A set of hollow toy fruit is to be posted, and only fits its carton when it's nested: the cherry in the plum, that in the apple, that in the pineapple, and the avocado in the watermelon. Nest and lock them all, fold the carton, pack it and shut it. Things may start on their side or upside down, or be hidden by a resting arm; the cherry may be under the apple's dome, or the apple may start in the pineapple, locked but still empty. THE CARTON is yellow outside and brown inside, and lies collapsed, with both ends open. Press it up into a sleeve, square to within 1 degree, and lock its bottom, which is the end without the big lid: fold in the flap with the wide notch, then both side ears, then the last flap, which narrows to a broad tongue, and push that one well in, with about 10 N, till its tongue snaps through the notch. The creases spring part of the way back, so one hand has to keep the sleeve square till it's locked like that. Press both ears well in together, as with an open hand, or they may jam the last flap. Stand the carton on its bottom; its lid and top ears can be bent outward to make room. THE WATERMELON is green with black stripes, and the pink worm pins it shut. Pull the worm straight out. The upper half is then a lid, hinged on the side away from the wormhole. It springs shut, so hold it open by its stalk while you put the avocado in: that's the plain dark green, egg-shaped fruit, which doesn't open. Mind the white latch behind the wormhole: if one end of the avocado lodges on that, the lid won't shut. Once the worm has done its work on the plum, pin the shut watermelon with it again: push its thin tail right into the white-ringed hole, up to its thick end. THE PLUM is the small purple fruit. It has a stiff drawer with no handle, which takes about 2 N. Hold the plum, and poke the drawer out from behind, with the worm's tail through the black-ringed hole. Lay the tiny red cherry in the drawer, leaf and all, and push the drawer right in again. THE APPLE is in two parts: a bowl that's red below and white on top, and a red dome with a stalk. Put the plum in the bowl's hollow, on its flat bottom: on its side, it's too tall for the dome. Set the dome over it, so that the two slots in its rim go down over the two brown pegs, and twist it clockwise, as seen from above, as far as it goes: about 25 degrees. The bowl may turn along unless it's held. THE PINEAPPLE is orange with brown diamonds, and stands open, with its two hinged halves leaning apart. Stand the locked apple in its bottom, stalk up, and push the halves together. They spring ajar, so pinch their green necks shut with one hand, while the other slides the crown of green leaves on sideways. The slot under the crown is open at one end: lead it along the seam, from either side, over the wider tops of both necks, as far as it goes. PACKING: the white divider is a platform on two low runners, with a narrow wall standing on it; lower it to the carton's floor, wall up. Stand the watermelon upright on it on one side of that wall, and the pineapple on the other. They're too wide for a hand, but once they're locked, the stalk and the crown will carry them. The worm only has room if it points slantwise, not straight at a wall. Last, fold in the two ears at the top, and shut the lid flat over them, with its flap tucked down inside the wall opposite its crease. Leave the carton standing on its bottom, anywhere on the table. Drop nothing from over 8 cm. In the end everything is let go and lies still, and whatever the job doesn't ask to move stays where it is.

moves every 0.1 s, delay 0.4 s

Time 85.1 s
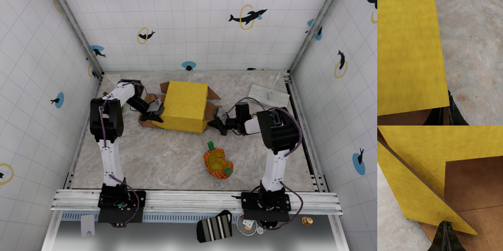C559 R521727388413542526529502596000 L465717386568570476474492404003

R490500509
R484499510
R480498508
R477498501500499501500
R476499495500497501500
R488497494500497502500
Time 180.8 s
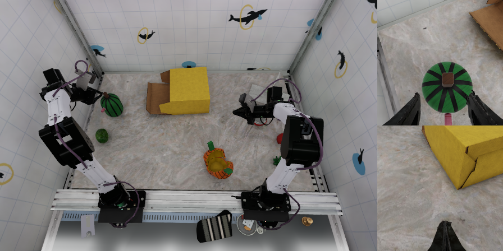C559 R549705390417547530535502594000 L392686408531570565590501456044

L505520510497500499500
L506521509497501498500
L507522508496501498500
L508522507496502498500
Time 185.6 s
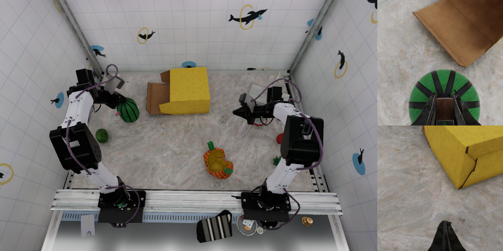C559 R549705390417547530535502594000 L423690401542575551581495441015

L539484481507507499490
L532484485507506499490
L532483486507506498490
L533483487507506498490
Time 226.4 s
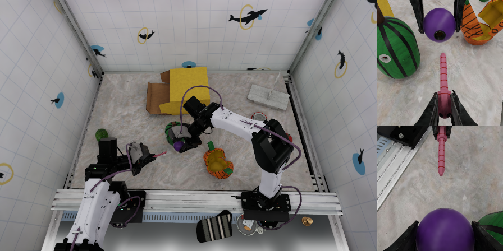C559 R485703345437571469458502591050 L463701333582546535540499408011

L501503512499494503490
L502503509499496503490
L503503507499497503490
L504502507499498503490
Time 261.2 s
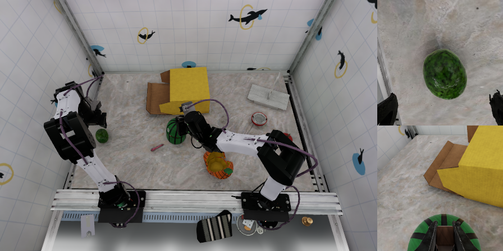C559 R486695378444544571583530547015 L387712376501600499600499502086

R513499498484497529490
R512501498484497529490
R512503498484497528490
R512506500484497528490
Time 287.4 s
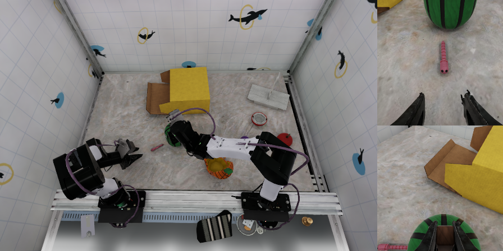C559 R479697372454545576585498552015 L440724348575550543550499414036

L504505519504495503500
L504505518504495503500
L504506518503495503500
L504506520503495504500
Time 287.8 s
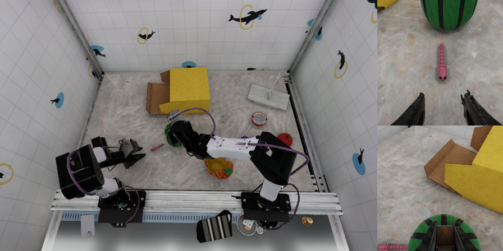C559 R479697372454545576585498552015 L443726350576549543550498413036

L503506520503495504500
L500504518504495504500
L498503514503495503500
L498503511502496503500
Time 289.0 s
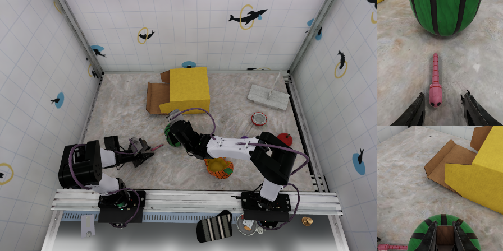C559 R479697372454545576585498552015 L452731352577549541549495413036

L496500509503497503500
L496500507503497503500
L497500505502498502500
L498500503
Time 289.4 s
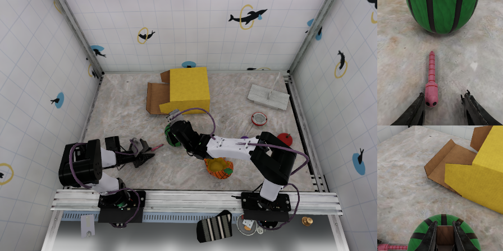C559 R479697372454545576585498552015 L452732352577549540549495413036

hold
hold
hold
hold
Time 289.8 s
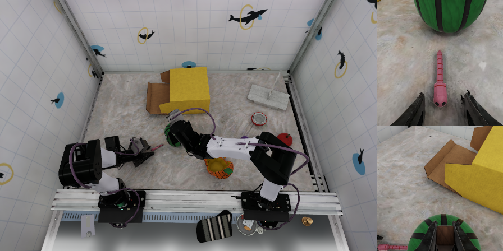C559 R479697372454545576585498552015 L451732354575551543551498414036

hold
L500499500500500500482
L501499500500500500482
L500499500500500500490
hold
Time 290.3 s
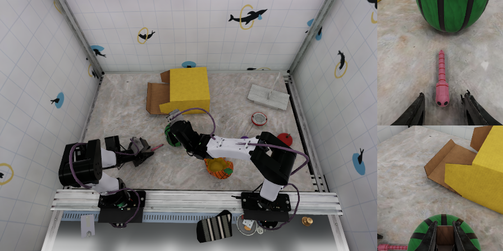C559 R479697372454545576585498552015 L451732354574551543551498414036

hold
hold
L502504492495500499482
L503508484489500498482
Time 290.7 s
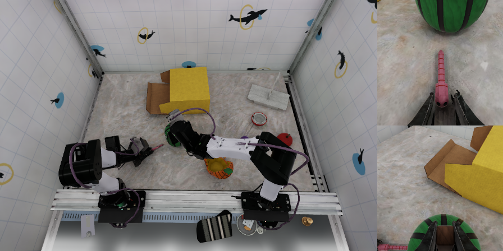C559 R479697372454545576585498552015 L451732354575551543551498414018

L501495492494500499494
L499479502502500500500
L497466505505500501500
L496461504
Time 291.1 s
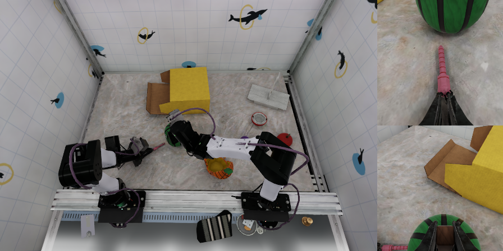C559 R479697372454545576585498552015 L451732354575551543551498414003

L496462495495500499500
L495466487490499497500
L497472493492498498500
L499475501496497498500
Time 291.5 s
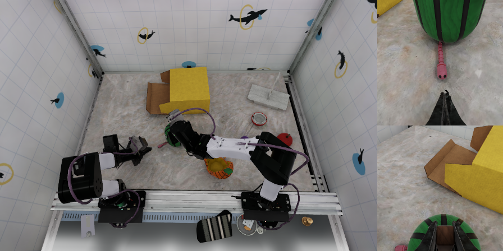C559 R479697372454545577585498552015 L451725354574550545551501414000

L504484502497499498500
L506491502497500499500
L508496500497502499500
L508497501498502500500
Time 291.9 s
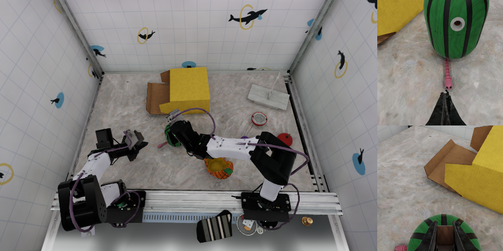C559 R479697372454545577585498552015 L449714355573550547553502415000

L508497502499502500500
L506497503
L502496504
L499496506
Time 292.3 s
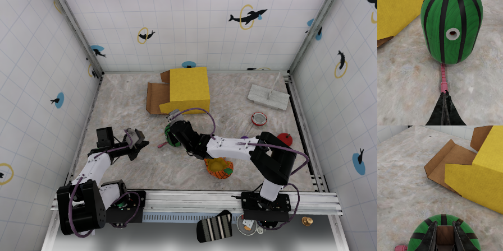C559 R479697372454545577585498552015 L452711354574550545552499415000

L499496506
L499495506
L499495506
L499495506
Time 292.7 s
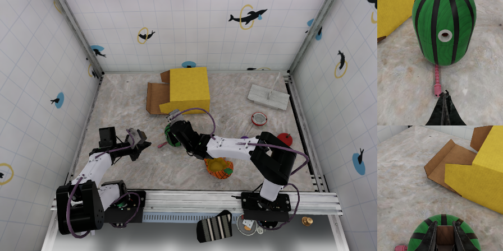C559 R479697372454545577585498552015 L454712353575551542551497414000

L499496505
L500496504
L500498502
hold
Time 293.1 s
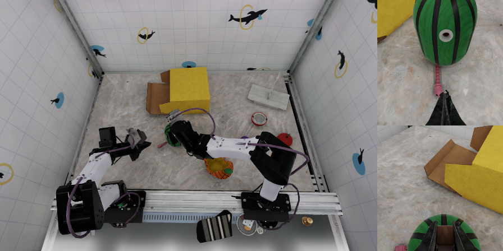C559 R479697372454545577585498552015 L453712353575551543551497414000

hold
hold
hold
L500513500499500500514
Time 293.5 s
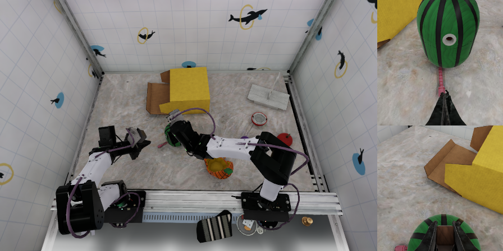C559 R479697372454545577585498552015 L453710355574551544551499414000

L500524501499499500512
L500523500499499500509
L501528496499498500512
L501526496500498500512
L501528495499498500507
L501521496
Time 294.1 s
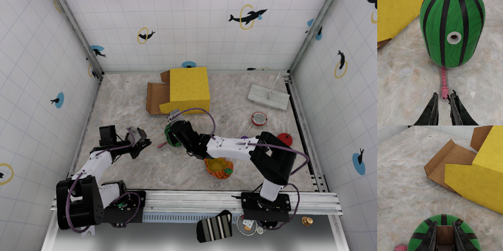C559 R479697372454545577585498552015 L453713356574551544551499414012

L500517497501499500512
L500515497501499500511
L500518494499499499506
L501517493
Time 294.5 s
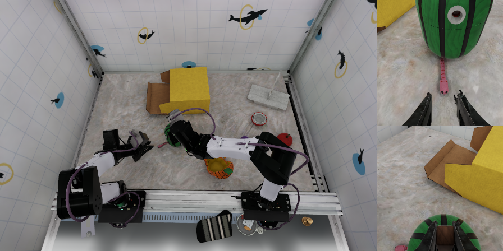C559 R479697372454545577585498552015 L453720356574551544553498415023

L501516493
L501515493
L501514493
L501511492
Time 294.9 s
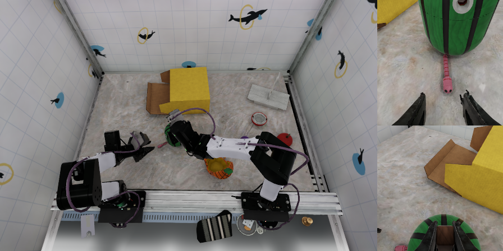C559 R479697372454545577585498552015 L453723357573551545553499415034

L501509491
L501507490
L501508489
L501509488497500500500
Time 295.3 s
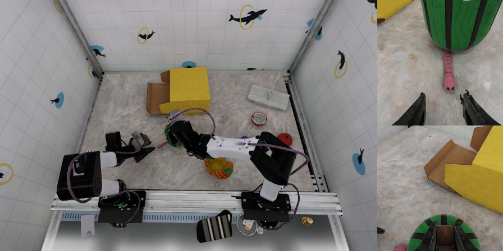C559 R479697372454545577585498552015 L453726357573550546554499416034

L502509488497500500500
L501507490
L501503496
hold
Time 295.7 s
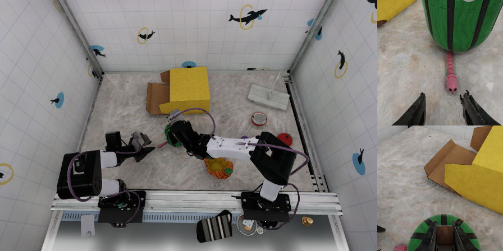C559 R479697372454545577585498552015 L453726358573550547554500416034

hold
hold
hold
L502499508502497500500
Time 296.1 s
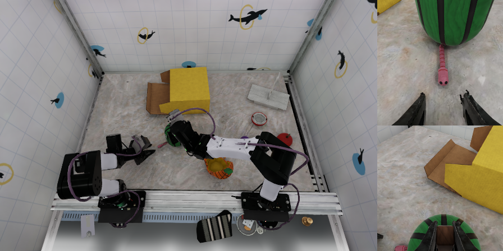C559 R479697372454545577585498552015 L454728355573551545554498416034

L504498517505495500500
L507501518505495500500
L508503517504495500500
L508503516503496500500
L508502516503496500500
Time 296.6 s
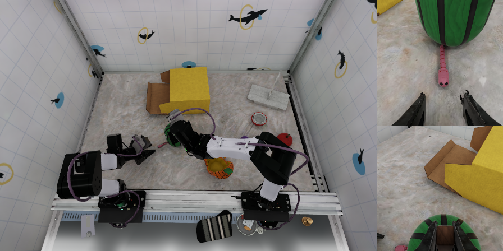C559 R479697372454545577585498552015 L454728356573550546554499416034

L505501514503496500500
L503501510502497500500
L502501507
L503504503500499500500
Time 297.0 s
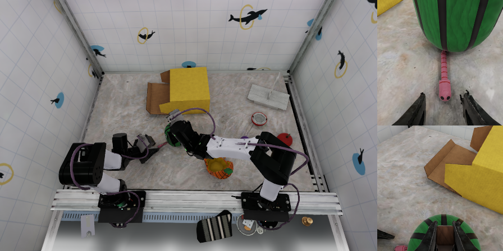C559 R479697372454545577585498552015 L458730358572550548555500417034

L504506501499500500500
L504507500498501500500
L503506501
L502503502
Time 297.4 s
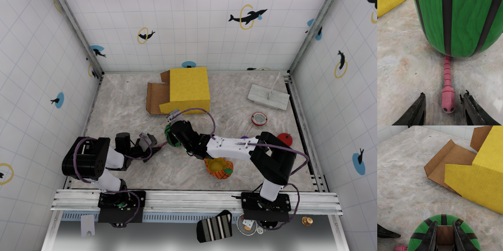C559 R479697372454545577585498552015 L460731360571550549557500418034

L501501503
L500501503
L499501503
L499501503
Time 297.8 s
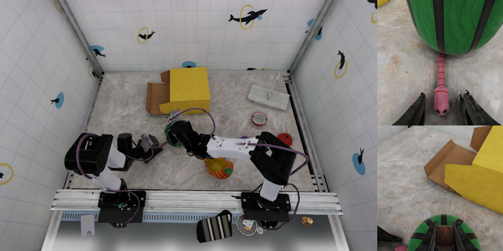C559 R479697372454545577585498552015 L461733359572551547556498417034

L499501503
L499501502
L499501502
L499501502
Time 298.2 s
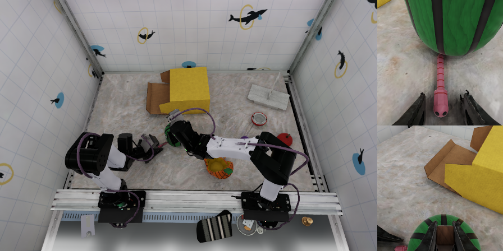C559 R479697372454545577585498552015 L461733359572551547556498417034

L500501501
hold
hold
hold
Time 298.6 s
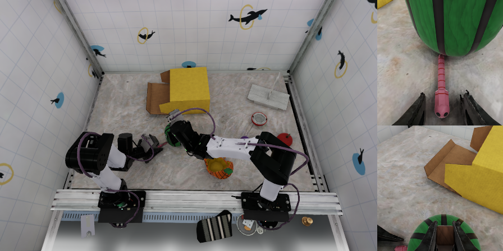C559 R479697372454545577585498552015 L461733360572550548556499417034

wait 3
L500501500499500500482
L500501500499500500482
L500501499499500500490
L500501498
L500501497
L500501497
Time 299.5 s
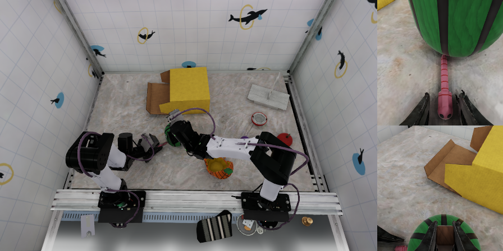C559 R479697372454545577585498552015 L461733360572551548556499417022

L500501497499500500483
L500501498499500500483
L500501498499500500490
L500501498499500500490
L500501498499500500490
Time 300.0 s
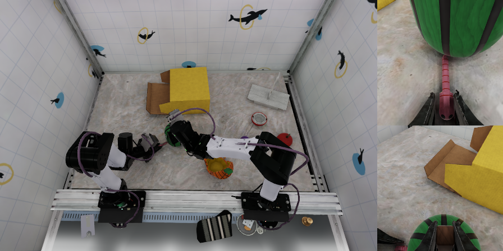C559 R479697372454545577585498552015 L461733361571551548556499417014

L502506491496503500490
L503510484493505500490
L495501487497503500490
L488493490500500500490
L484490486
L483488484
L486478484502505499490
L489470483502508498490
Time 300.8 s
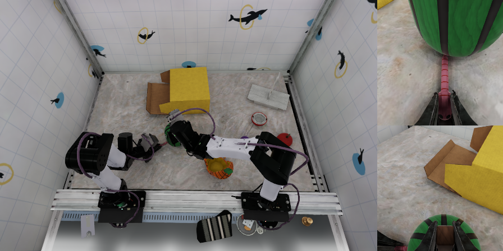C559 R478697372454545577586498552015 L460733360571551548557498418011

L494461484502510497490
L497455488502511497490
L498455491501509497490
L498458495500506496490
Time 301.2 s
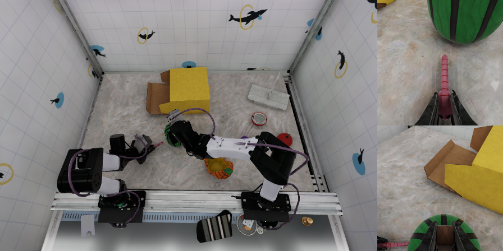C559 R478697372454545577586498552015 L453729357568553550560498420011

L503471495501506496490
L508481496502506496490
L512487497503507497490
L513485500506507497490
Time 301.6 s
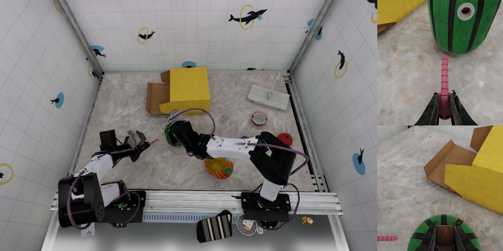C559 R478697372454545577586498552015 L450717356570553548557499418011

L513484503507507497490
L508484506508505497490
L505484507508503497490
L504484508508502497490
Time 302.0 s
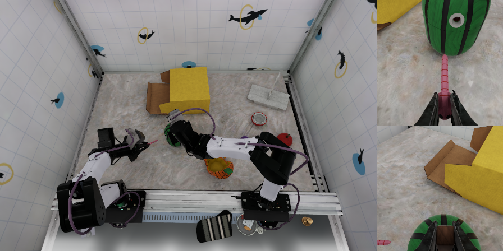C559 R478697372454545577586498552015 L450715354571555544556494417011

L504484508508502497490
L504484508508503498490
L503484508508503498490
L503485508508503498490
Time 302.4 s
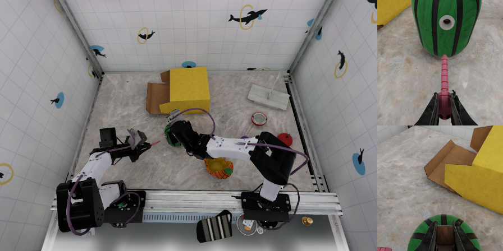C559 R478697372454545577586498552015 L452715352573555541553494415011

L502487507508502498490
L501490505506502499490
L500495503503501500490
L500498502
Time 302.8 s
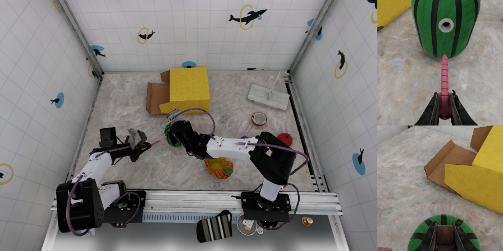C559 R478697372454545577586498552015 L453714353574554541552494415011

hold
L499502500
L499502499
L500502499
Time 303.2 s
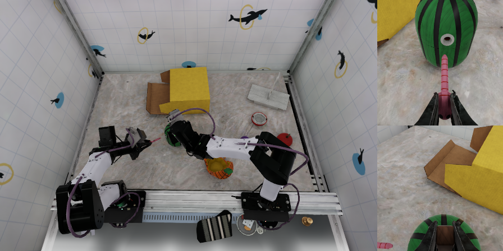C559 R478697372454545577586499552015 L453711354575550543551498414011

L500502499
L500502500
L499502500
L499502499
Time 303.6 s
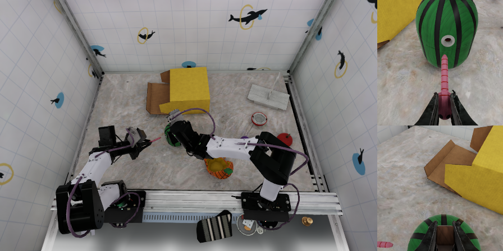C559 R478697372454545577586499552015 L453710355575550543551498414011

hold
L501501503500498500490
L503500506500496499490
L506500507500495499490
L506502505500494499490
L503505503499494500490
L501507499498495500490
L502509498498496501490
L504510495498497501490
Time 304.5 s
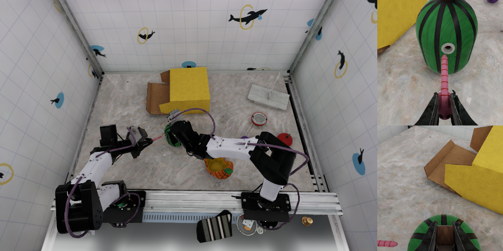C559 R478697372454545577586499552015 L455709356576549543550499413011

L502510495498497501490
L499509497498496501490
L497508499498496501490
L497508498498496501490
